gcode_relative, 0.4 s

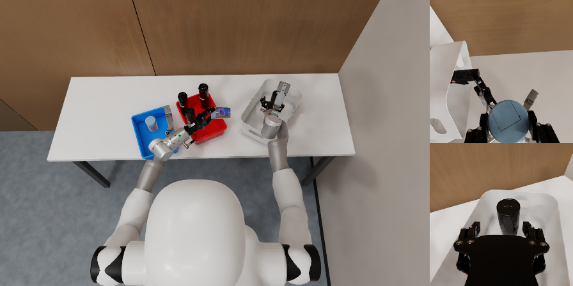R 695 -292 153, 83 -20 -53, -30 -95 -11, 71. L 580 -17 238, 63 -77 0, 0 0 100, 48. Camera -37 -34 1212, 44 1 -90, -1 -100 -1

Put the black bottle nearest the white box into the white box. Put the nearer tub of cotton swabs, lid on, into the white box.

T1 G91 G1 X-24.6 Y32.7 Z17.7 A16.1 B-0.7 C5.3 S72.4
T2 G91 G1 X0.0 Y0.0 Z0.0 A0.0 B0.0 C0.0 S4.6
